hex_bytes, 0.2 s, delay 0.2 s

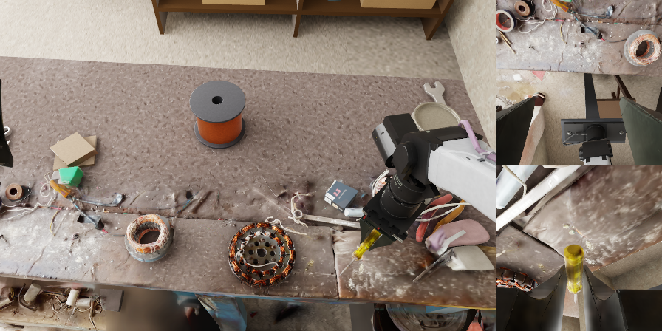R 222 648 260, 0 100 -2, 70 -1 -71, 16. L -363 396 277, 0 89 46, 100 1 -3, 87. Camera 715, 0 84 55, 100 0 0

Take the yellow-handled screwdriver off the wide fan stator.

81A80586E80080B812FFF800800800800800800000
